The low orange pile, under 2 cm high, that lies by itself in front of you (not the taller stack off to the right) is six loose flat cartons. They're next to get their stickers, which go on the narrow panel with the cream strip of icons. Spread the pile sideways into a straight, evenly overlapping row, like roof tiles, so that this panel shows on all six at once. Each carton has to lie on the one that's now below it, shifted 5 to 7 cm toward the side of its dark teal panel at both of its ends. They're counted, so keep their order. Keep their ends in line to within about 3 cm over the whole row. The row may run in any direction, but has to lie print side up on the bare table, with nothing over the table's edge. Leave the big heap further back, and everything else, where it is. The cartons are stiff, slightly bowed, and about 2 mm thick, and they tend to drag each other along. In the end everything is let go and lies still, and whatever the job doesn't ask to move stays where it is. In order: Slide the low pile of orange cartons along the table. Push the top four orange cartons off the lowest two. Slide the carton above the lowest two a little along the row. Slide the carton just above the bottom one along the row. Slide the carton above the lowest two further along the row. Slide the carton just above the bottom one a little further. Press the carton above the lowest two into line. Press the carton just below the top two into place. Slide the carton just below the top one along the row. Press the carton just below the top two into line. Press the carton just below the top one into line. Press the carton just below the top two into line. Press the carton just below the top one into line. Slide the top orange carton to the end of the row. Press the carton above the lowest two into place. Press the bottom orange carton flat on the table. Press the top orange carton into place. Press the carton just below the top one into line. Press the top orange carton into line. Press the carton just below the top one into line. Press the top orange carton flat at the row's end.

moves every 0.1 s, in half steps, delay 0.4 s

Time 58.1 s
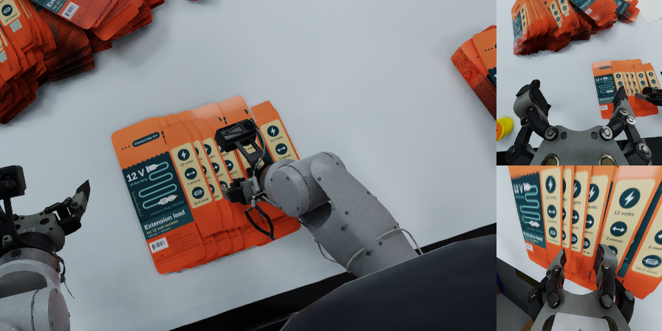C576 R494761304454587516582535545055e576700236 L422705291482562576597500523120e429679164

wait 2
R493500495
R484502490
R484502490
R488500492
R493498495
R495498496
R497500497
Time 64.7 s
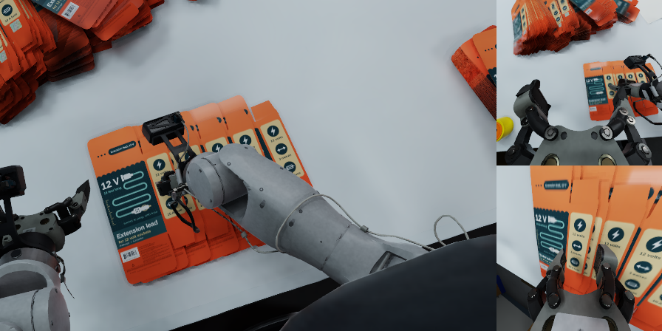C576 R462761306454587517582535545055e554688252 L422705291482562576597500523120e429679164

Re505498510
R505504504
hold
hold
hold
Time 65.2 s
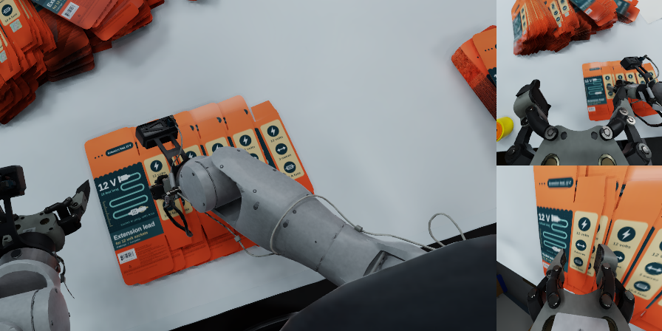C576 R459761305454587516582535545055e553687252 L422705291482562576597500523120e429679164

R504496499
R508490503
R520494479
R530500456
R523510464
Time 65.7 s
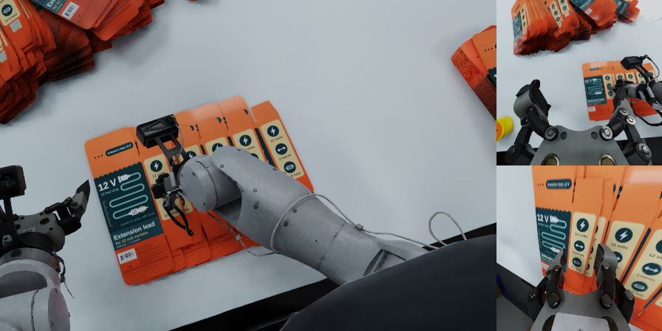C576 R460761305454587516582535545055e554688252 L422705291482562576597500523120e429679164

R507510486
R498502499e506498513
R498502499e505498515
R495500502
R487500495
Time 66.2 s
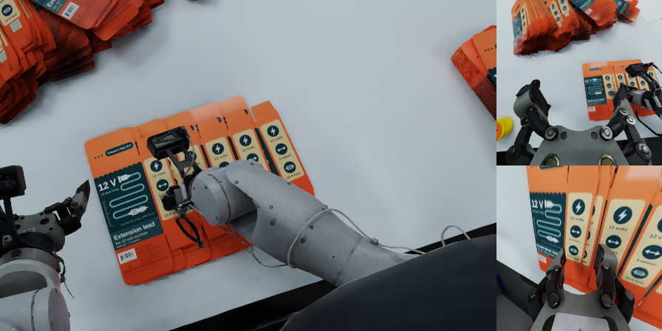C576 R465761300454588516582535545055e559692249 L422705291482562576597500523120e429679164

R486498493
R488498492
R493498495
R495498496
R497498497
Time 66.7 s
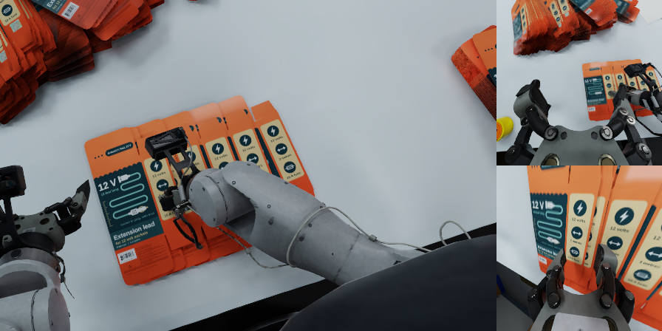C576 R464762300454587516582535545055e559692250 L422705291482562576597500523120e429679164

R496498499
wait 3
R502492501
R506484502
R504492512
R502504518
R501508515
R498504506
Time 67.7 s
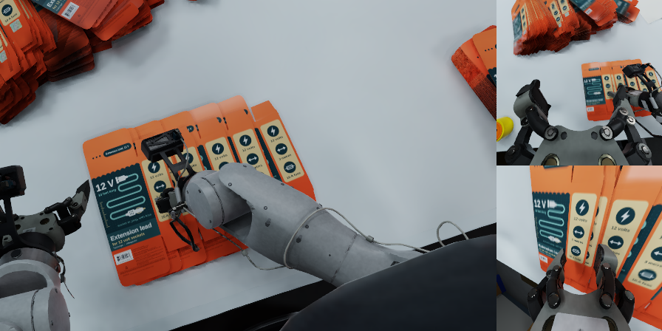C576 R462760299454587516582535545055e559691250 L422705291482562576597500523120e429679164

R500504500
R499504502e504496512
Re504496512
R506504506
R507502505
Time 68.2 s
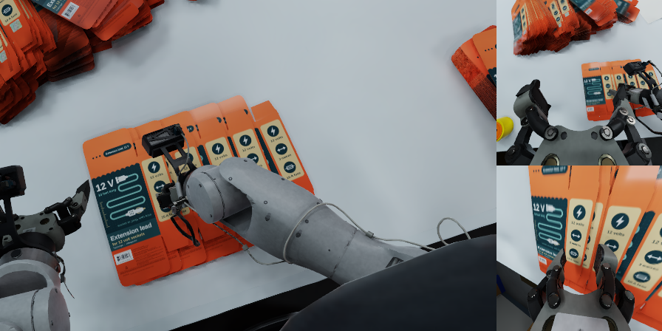C576 R463761301454587516582534546055e558691251 L422705291482562576597500523120e429679164

R506502502
hold
hold
hold
R492500497
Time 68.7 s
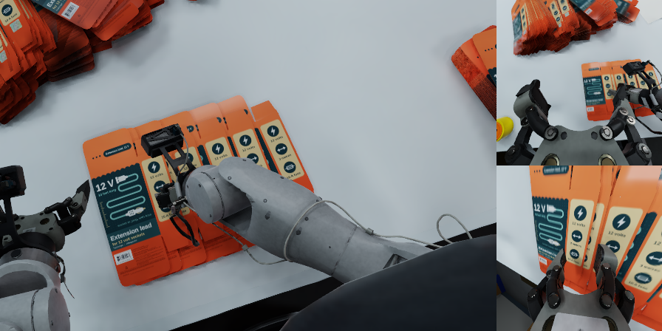C576 R462761301454587516582535546055e558690253 L422705291482562576597500523120e429679164

R485502495
R485500495
R489498494
R493498495
R494498498
R496498499
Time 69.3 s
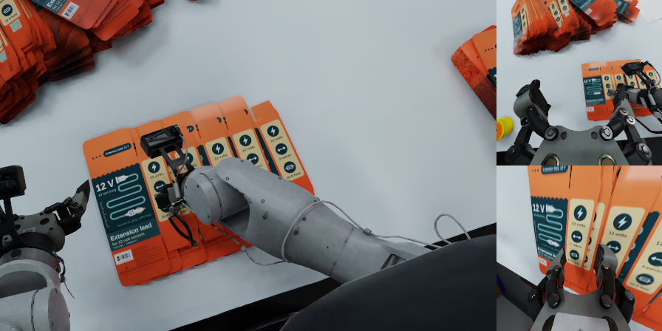C576 R461762301454587516582534545055e558690252 L422705291482562576597500523120e429679164

hold
hold
hold
hold
hold
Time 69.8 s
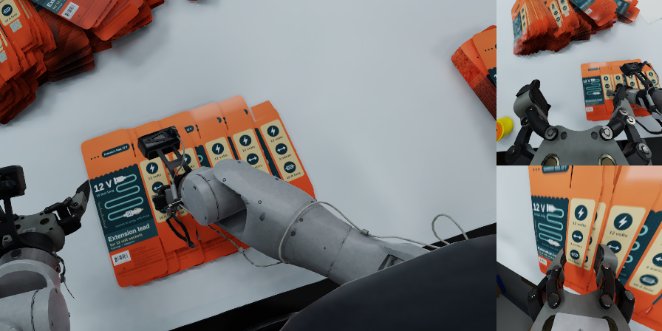C576 R461762300454587516582535545055e557690252 L422705291482562576597500523120e429679164

hold
hold
R500500500500500500495
R500500500500500500495
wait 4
R500500500500500500495
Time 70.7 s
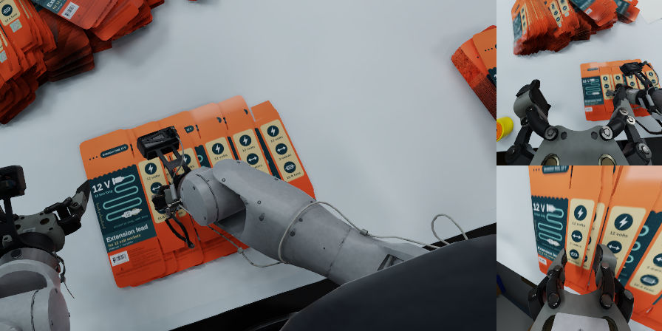C576 R460762300454587516582535545051e557689252 L422705291482562576597500523120e429679164

R500500500500500500495
hold
hold
hold
hold
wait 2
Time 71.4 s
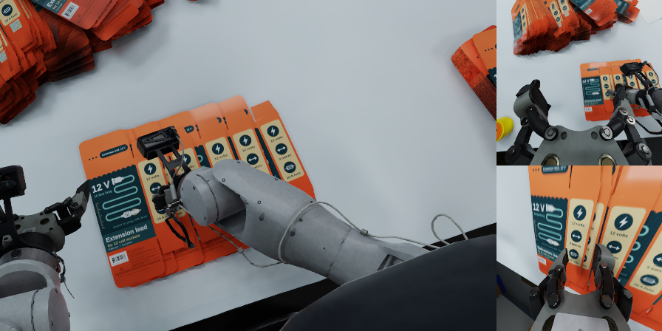C576 R460762300454587516582535545046e557689252 L422705291482562576597500523120e429679164

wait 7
R500500500500500500510
R500500500500500500510
R500500500500500500506
hold
hold
hold
hold
hold
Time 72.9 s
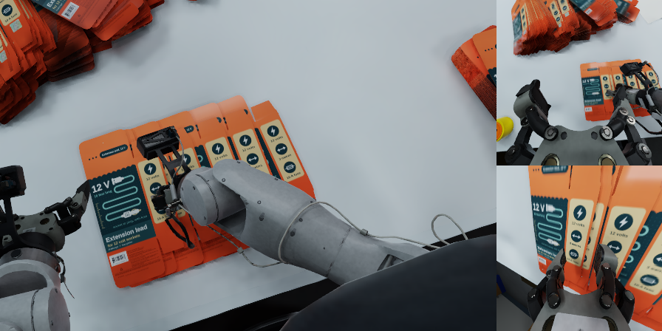C576 R460762300454587516582535545055e557689252 L422705291482562576597500523120e429679164

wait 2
R498500499
R494500498
R492500497
R494500498
R494500498
R494502498
R496502499
Re503496510
Re505498510
R505502504
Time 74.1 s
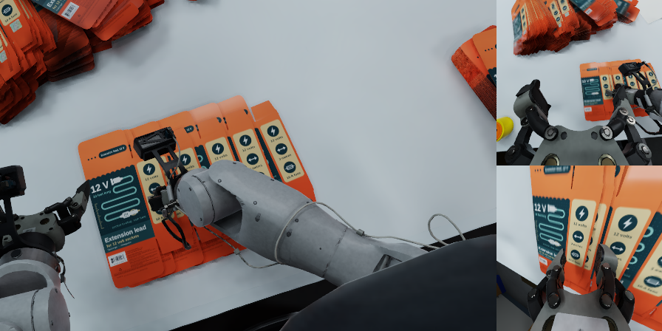C576 R459761300454587516582535545055e555689252 L422705291482562576597500523120e429679164

R506502502
hold
hold
hold
hold
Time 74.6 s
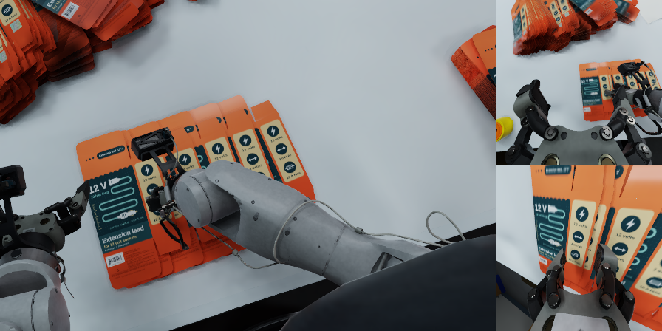C576 R458761299454587516582535546055e555688253 L422705291482562576597500523120e429679164

hold
hold
R503496503
R507490505
R491496495
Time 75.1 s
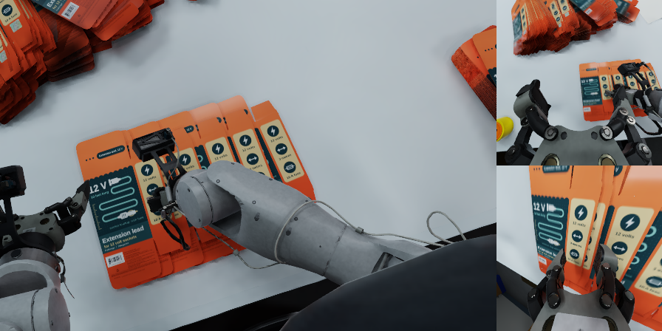C576 R458762299454587516582535545055e555688253 L422705291482562576597500523120e429679164

R474504484
R466502482
R466498488
R468498493
R466498494
R468496493e468470512
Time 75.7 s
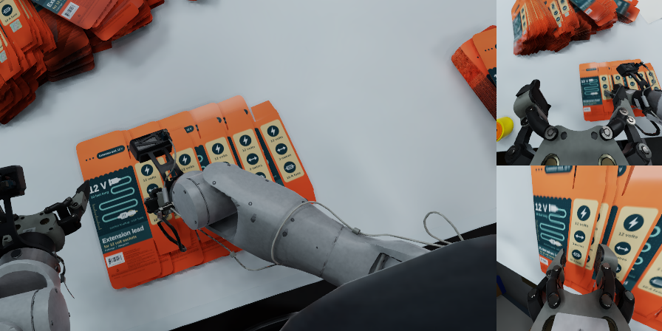C576 R457761299454587516582534545055e554688253 L422705291482562576597500523120e429679164

R471496492e471470511
R483498500
R488498498
R492498497
R496498499
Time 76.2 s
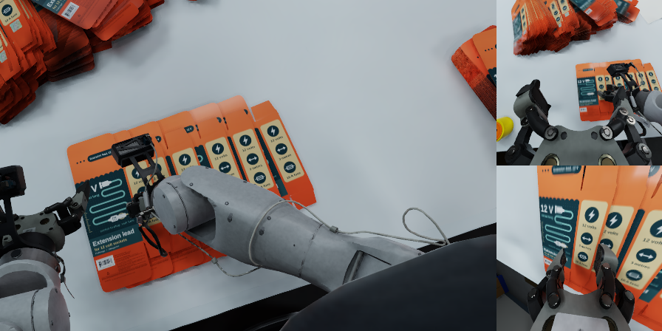C576 R449761296454587516582535545055e546682254 L422705291482562576597500523120e429679164

hold
hold
hold
R503500499
R508500501
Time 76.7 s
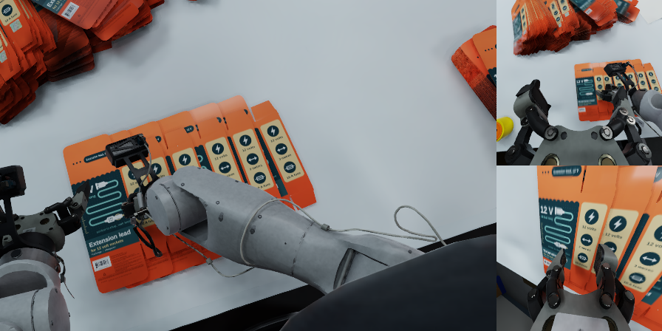C576 R447761297454587516582534545055e544680255 L422705291482562576597500523120e429679164

R508504503
R506506502
R497504497
R489500496
R487500495
R487498495
R491500497
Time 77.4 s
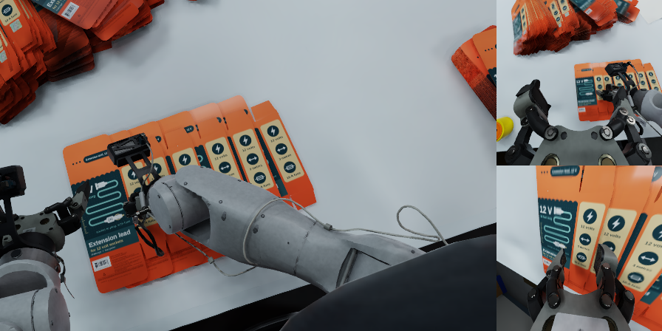C576 R448761297454587516582535545055e544680255 L422705291482562576597500523120e429679164

R492500497e492486510
Re499492510
R506500508
R506502506
R503502503
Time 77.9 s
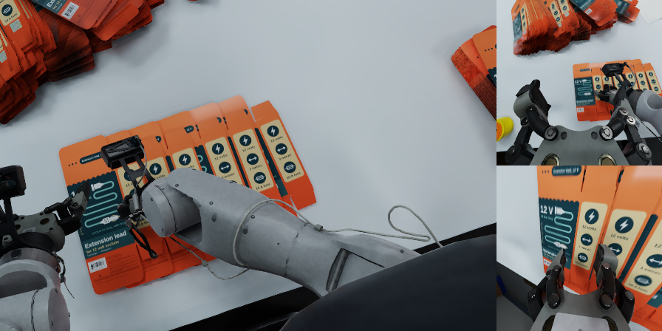C576 R445761295454587516582536545055e541677254 L422705291482562576597500523120e429679164

hold
hold
hold
hold
R504494501
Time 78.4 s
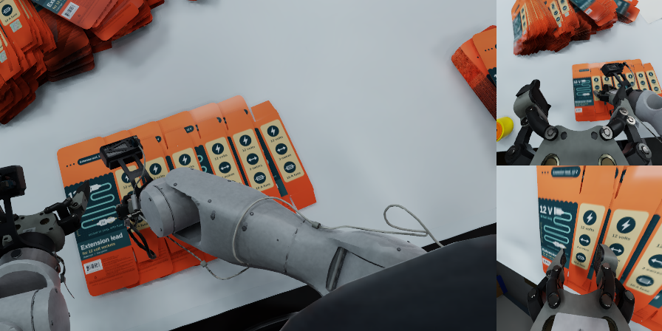C576 R445761296454587516582535545055e541677256 L422705291482562576597500523120e429679164

R508488503
R537494515
R565504527
R587512537
R591510536
R592508539
R592508539
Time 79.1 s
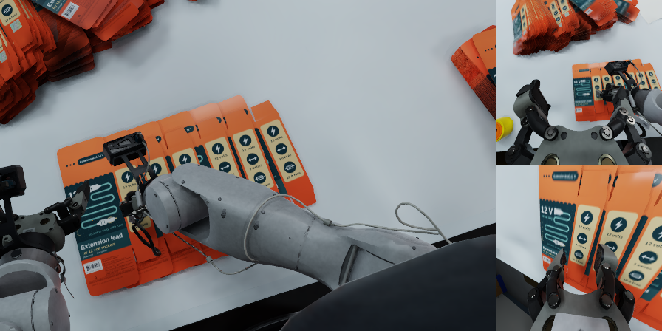C576 R449759297454587516582535546055e547680257 L422705291482562576597500523120e429679164

R591506538
R589506537
R591506538
R591506538
R556508522
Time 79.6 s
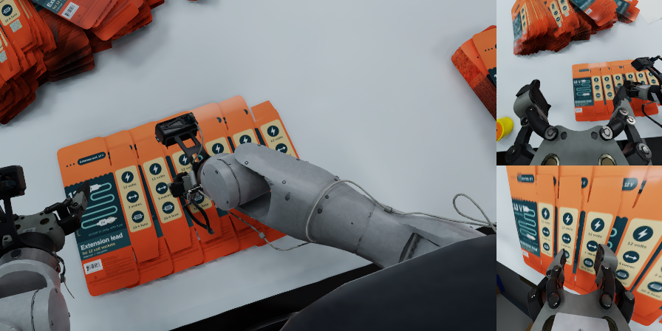C576 R470760307454587516582535546055e568689262 L422705291482562576597500523120e429679164

R521508507
R499504496
R499504497
R491504495
R482502490
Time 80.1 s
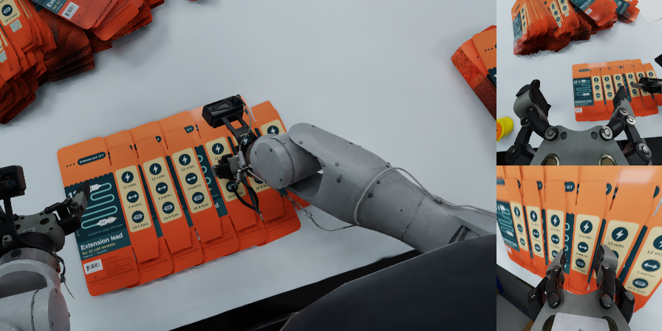C576 R488762314455588517582534545055e583691264 L422705291482562576597500523120e429679164

R482500490
R489500496
R496500499
hold
hold
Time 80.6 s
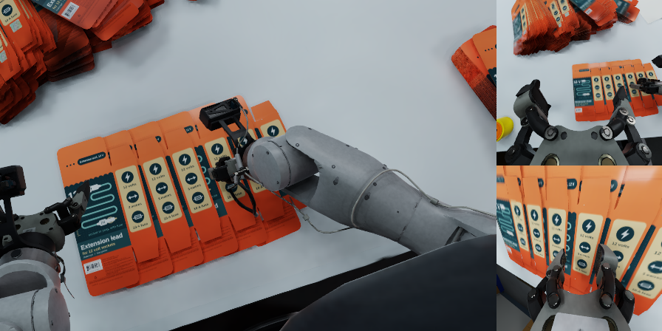C576 R486762313454587516582535545055e582691263 L422705291482562576597500523120e429679164

hold
R502494501
R506488502
R534494495
R562502486
R581510480
R585510481
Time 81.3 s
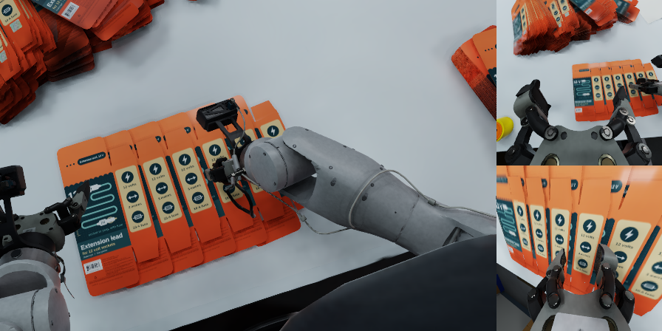C576 R486761313454587516582535546055e583691263 L422705291482562576597500523120e429679164

R586508484
R586508484
R586508484
R586508485
R586508484
